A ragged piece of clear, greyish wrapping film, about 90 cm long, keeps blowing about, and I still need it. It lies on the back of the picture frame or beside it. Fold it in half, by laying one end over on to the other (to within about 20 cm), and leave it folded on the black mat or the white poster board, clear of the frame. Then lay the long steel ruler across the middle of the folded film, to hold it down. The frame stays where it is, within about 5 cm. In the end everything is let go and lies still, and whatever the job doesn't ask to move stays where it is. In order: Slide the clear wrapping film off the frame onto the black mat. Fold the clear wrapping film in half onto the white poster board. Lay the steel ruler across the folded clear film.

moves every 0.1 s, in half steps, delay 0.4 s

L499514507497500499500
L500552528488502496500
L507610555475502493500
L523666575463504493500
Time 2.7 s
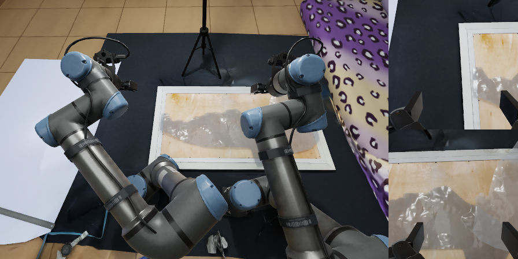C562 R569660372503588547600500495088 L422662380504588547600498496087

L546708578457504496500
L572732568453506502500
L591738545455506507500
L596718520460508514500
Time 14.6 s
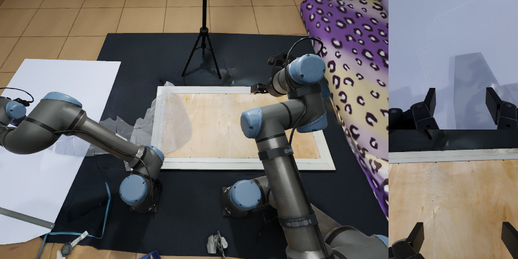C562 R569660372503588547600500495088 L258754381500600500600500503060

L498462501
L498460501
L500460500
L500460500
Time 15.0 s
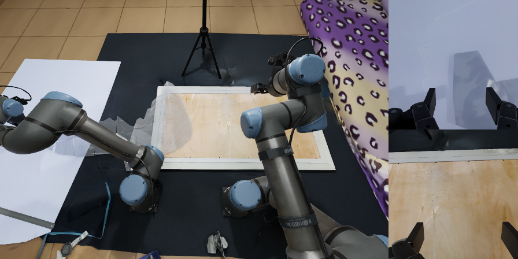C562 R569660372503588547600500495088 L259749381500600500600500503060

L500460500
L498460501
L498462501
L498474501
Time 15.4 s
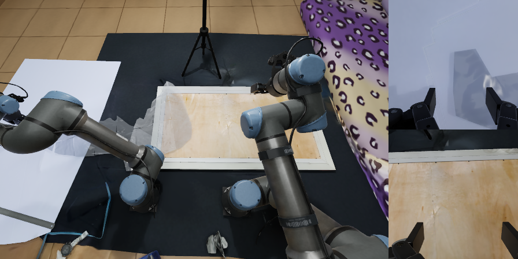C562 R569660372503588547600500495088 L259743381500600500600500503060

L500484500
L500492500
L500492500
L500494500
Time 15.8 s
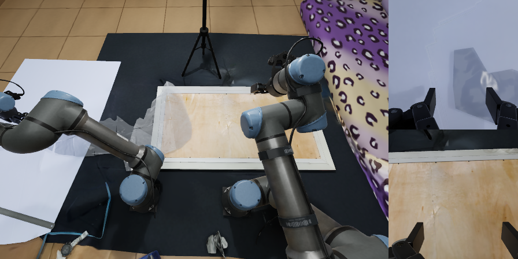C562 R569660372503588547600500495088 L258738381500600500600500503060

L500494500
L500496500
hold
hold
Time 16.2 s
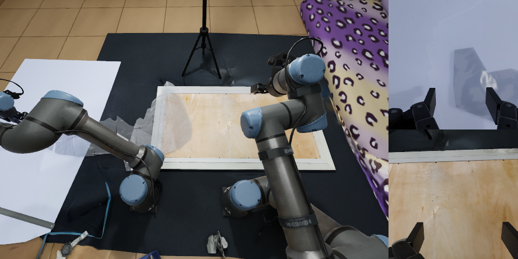C562 R569660372503588547600500495088 L258737381500600500600500503060

hold
L508498510
L532496537
L572490577
L616484617
L659480645
L700478661
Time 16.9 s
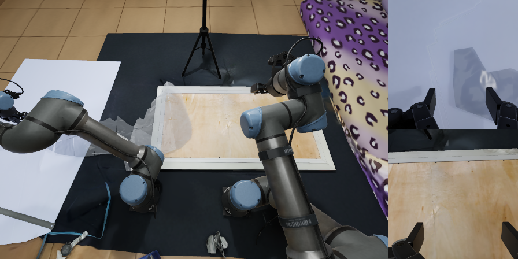C562 R569660372503588547600500495088 L259736382500600500600500503060

L741476666
L779476658
L688484597
L707486581500498500500
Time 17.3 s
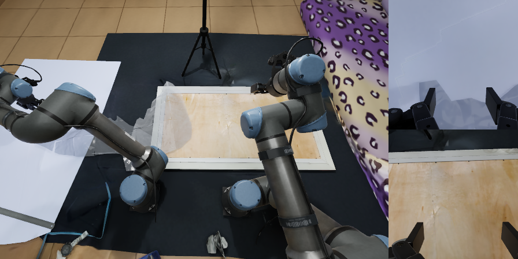C562 R569660372503588547600500495088 L282733403500600500600500503060

L755486577
L726488564
L729490540
L769494519
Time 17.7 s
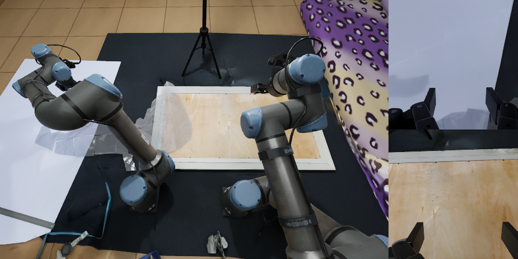C562 R569660372503588547600500495088 L324730427500600500600500503060

L738492514
L728494488
L754500461
L724498462
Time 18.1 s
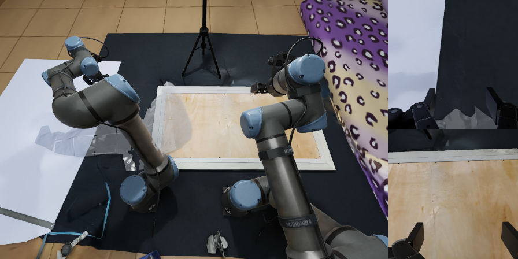C562 R569660372503588547600500495088 L367728437500600500600500504060

L702500440500498500500
L715506414
L687504423
L661506412
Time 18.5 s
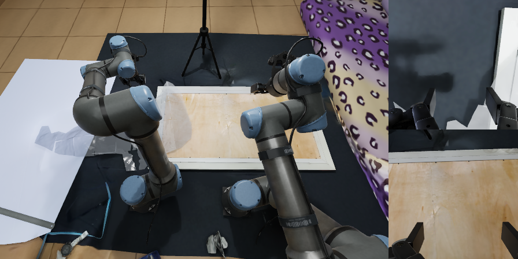C562 R569660372503588547600500495088 L415727434500600500600500504060

L663512391
L705516349
L662516355
L628514367
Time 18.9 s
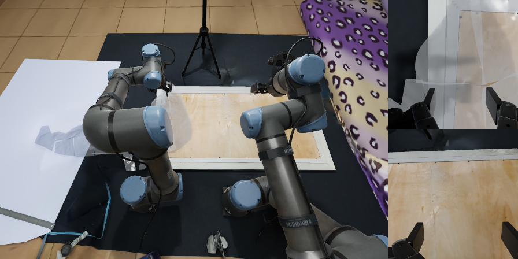C562 R569660372503588547600500495088 L449727421500600500600500505060

L595514389
L565510416500498500500
L537508448
L515504479
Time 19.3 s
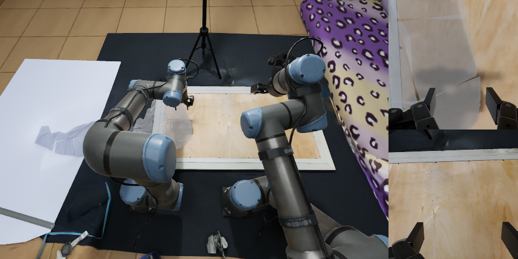C562 R569660372503588547600500495088 L480730397500600500600500505060

L505502496
hold
hold
hold
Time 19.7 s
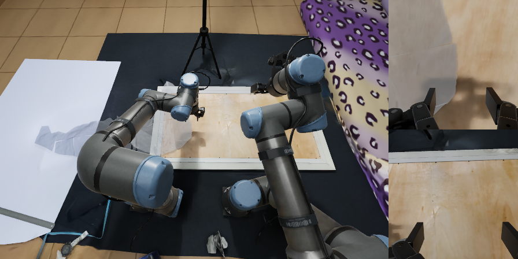C562 R569660372503588547600500495088 L491732382500600500600500506060

L500512500
L498524501
L496536500
L496536500
L496536500
L496534500
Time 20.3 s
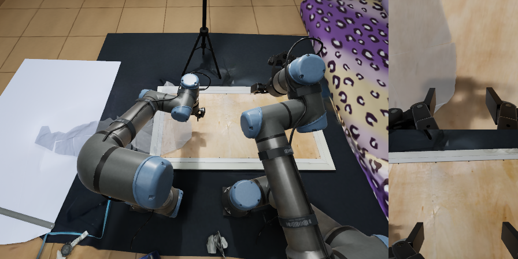C562 R569660372503588547600500495088 L492732382500600500600500506060

L496534500
L496530500
L496530500
L496532500
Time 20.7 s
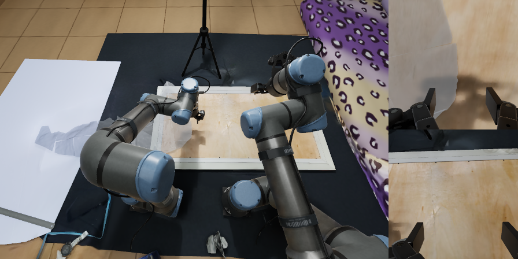C562 R569660372503588547600500495088 L491738382500600500600500506060

L496534500
L496536500
L496534500
L496536500
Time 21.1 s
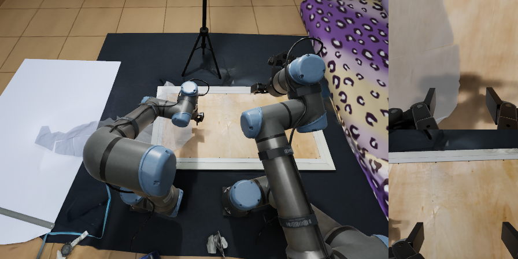C562 R569660372503588547600500495088 L490744382500600500600500506060

L496534500
L496530500
L498522501
L498518501
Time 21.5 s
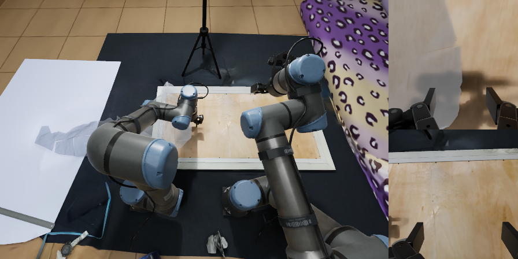C562 R569660372503588547600500495088 L490750382500600500600500506060

L499516498
L499518498
L499514498498502501460
L499510496498502501460
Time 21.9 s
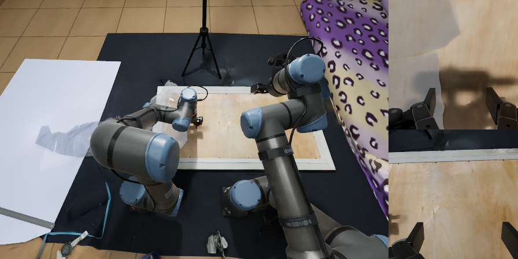C562 R569660372503588547600500495088 L489754382500600500600500506060

L499504496498502501460
L499504496498500501460
L499504496498500501471
L499504498500500500483
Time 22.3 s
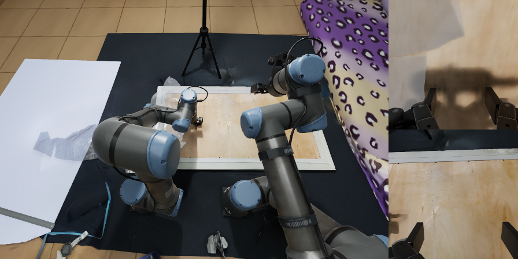C562 R569660372503588547600500495088 L489756383500600501600500505051

L499502498500500500491
L499502498500500500491
L499502498498500501492
hold
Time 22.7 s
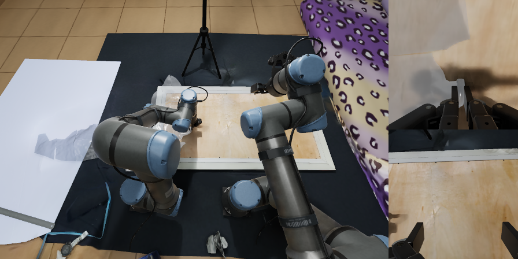C562 R569660372503588547600500495088 L489756382500600500600500505009

hold
hold
hold
L496490500
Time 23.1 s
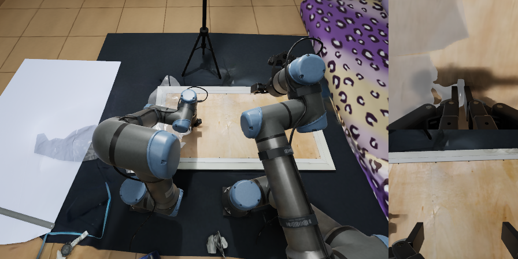C562 R569660372503588547600500495088 L489756382500600500600500505008

L491478499
L487468501
L488466503
L490472502
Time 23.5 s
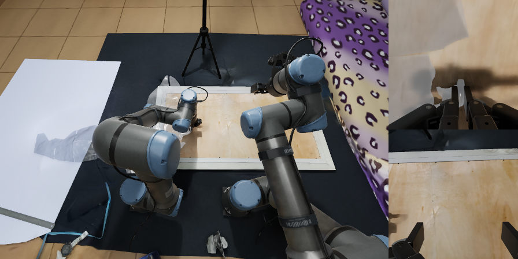C562 R569660372503588547600500495088 L489757382500600500600500505008

L490472502
L488472503
L488466503
L488466503
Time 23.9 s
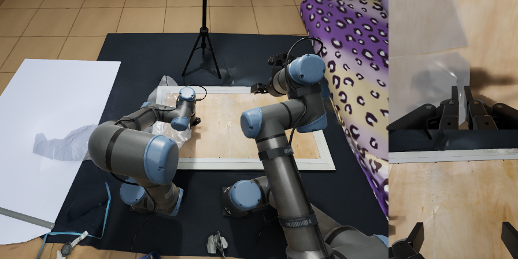C562 R569660372503588547600500495088 L487752382500600499600500505008

L490472502
L493484503
L497494503
L500496504
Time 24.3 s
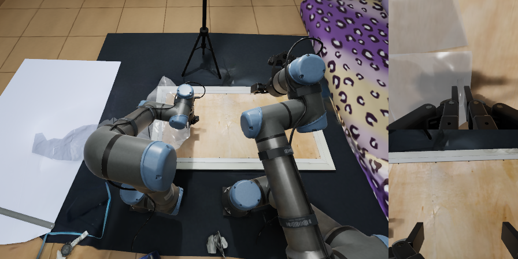C562 R569660372503588547600500495088 L485747382500600499600500505008

L499496503
hold
L492494507
L473480519499500498492
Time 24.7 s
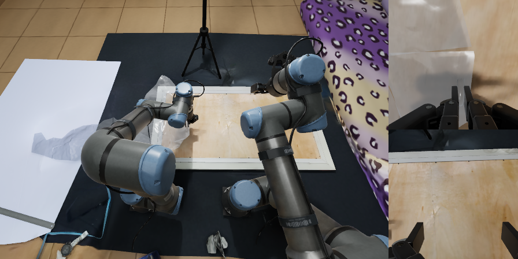C562 R569660372503588547600500495088 L484745382500600499600500505008

L441460536496500495492
L407438548493498494492
L375418552491498493492
L351400547491498488492
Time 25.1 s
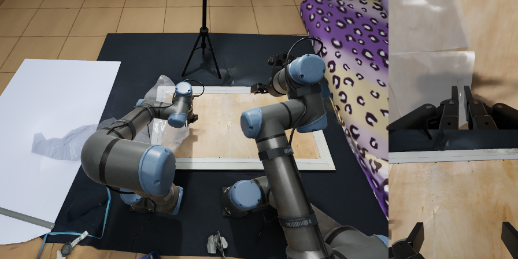C562 R569660372503588547600500495088 L484744382500600500600500505008

L329382536492498486492
L317370515495498483492
L311360492497498482492
L316356466500498478492
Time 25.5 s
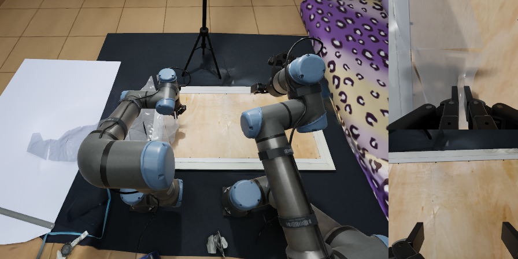C562 R569660372503588547600500495088 L465732390503600495600497506008

L329352446503496480492
L350356427507496480492
L375362414510494481492
L400374413513496484492
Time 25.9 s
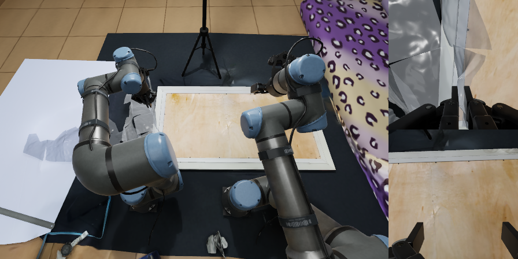C562 R569660372503588547600500495088 L432709392515598491599486507008

L428390417512496487492
L450410429511496489492
L469434445510496492492
L483460468507498495492
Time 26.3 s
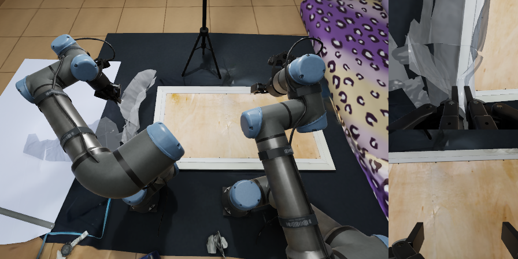C562 R569660372503588547600500495088 L405683379528596496596473509008

L494482485
L499494496
hold
hold
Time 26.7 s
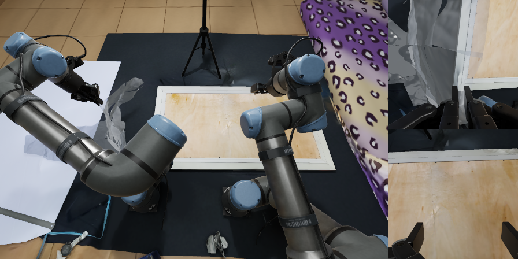C562 R569660372503588547600500495088 L396668367534594502594466510008

hold
hold
hold
hold
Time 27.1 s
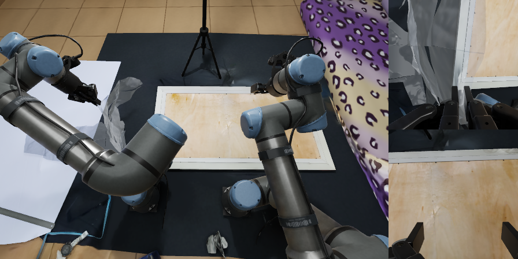C562 R569660372503588547600500495088 L396666365534594503593465509008

L489502504
L455508516
L404518530501500502492
L351532538500500504492
L310550542
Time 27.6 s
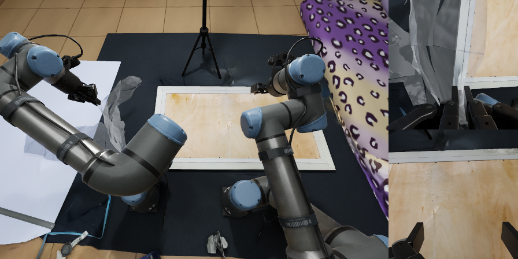C562 R569660372503588547600500495088 L396666365534594503593465509008

L272572540500500504492
L249596530500500504492
L234620514500500506492
L231642496500500504492
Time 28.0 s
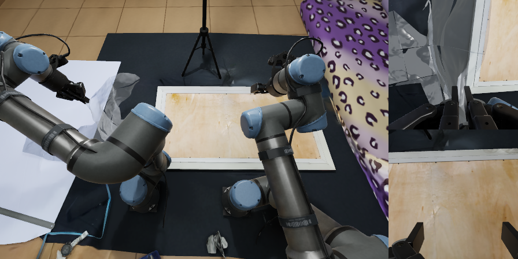C562 R569660372503588547600500495088 L377669371533594504594467509008

L238660476500500504492
L257670459498500505492
L283674449
L315666443
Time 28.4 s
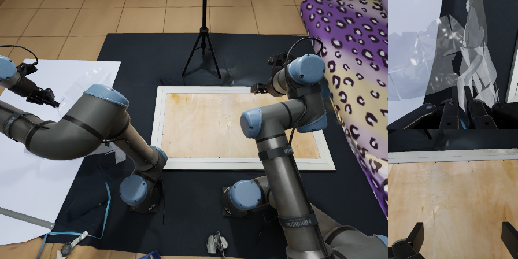C562 R569660372503588547600500495088 L330687375530595504595470509008

L353648445498500501492
L394618452
L438576469
L474534484
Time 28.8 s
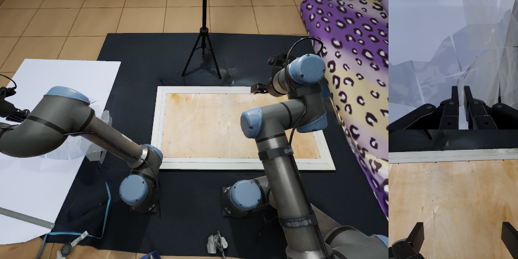C562 R569660372503588547600500495088 L287718368527596503596473509008

L492510497
L497504499
L500506500
L502506499
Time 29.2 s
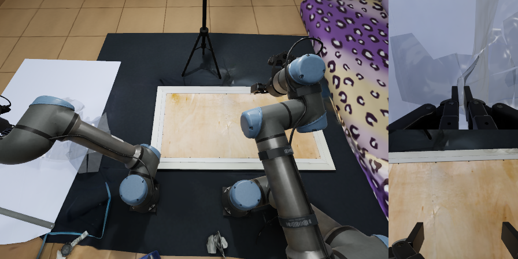C562 R569660372503588547600500495088 L269736360526596503596474510008

L502506499
hold
hold
hold
hold
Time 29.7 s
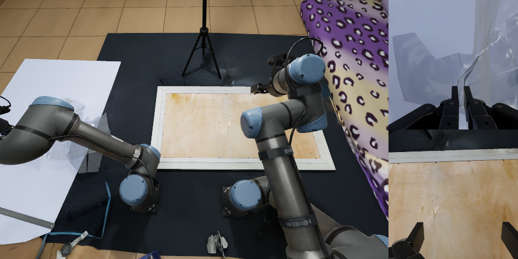C562 R569660372503588547600500495088 L268737360526597503596474509008

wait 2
L492508501
L486518501
L479524502
L477524501
L477524501
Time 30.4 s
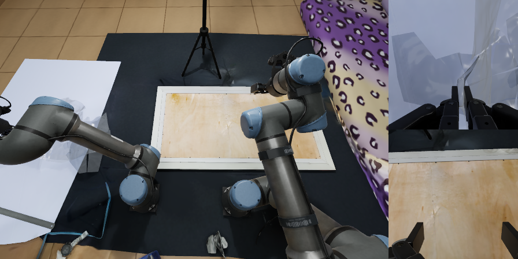C562 R569660372503588547600500495088 L268738360526596502596474509008

L477524501
L483518500
L483516500
L480518499
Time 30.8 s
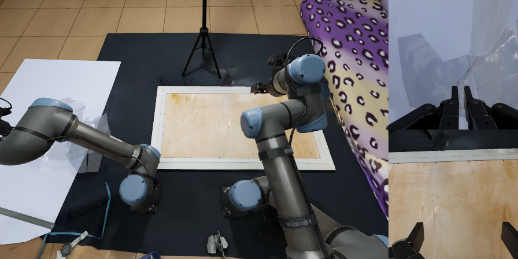C562 R569660372503588547600500495088 L265742360527596502596473509008

L477524501
L477524501
L478524500
L478522500
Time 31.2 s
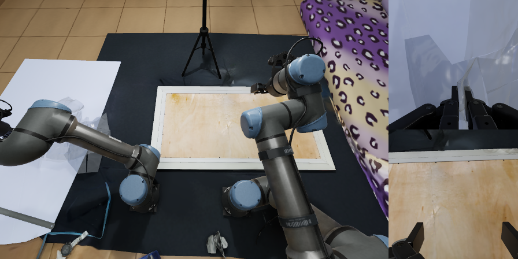C562 R569660372503588547600500495088 L262745361527596502596473509008

L483518500
L489508500501500502540
L496502500501500502540
L497498499501500502540
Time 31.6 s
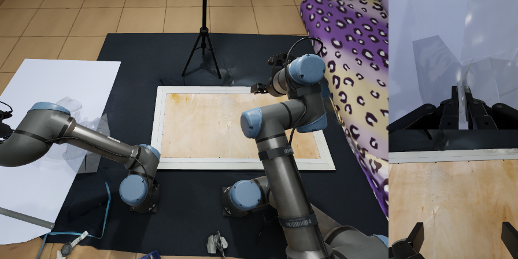C562 R569660372503588547600500495088 L258751361527596502596473509008

L497494499500500500540
L497494499500500500540
L497494499500500500540
L500500500500500500531
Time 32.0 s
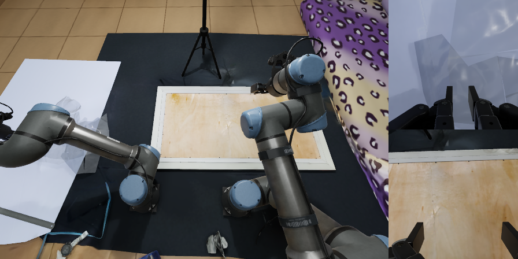C562 R569660372503588547600500495088 L257753361526596502596474509020

L500500500500500500520
L500498500500500500508
hold
hold
